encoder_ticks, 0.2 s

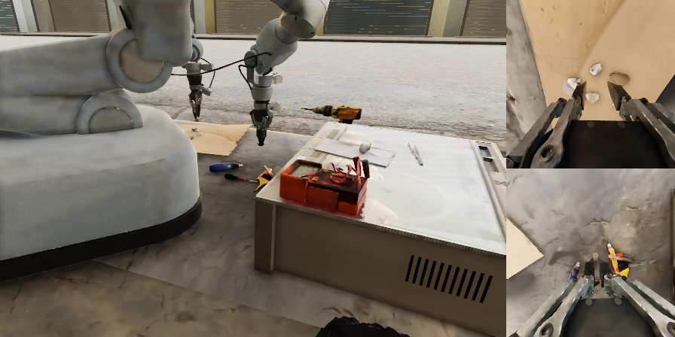R joints -5 85 -73 74 137 -28 64, 354 92 105, 0 0 -100, 33 -94 0, 9. L joints -31 -19 133 -79 -70 15 17, 259 567 104, 0 1 -100, -58 -82 0, 39. Camera -196 -961 512, 40 82 -40, 90 -44 0
1988,3019,1214,2890,3607,1734,2780,9,1697,1830,3560,1153,1246,2223,2246,39

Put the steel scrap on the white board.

2006,3007,1226,2926,3631,1740,2810,2,1697,1830,3560,1153,1246,2223,2246,40
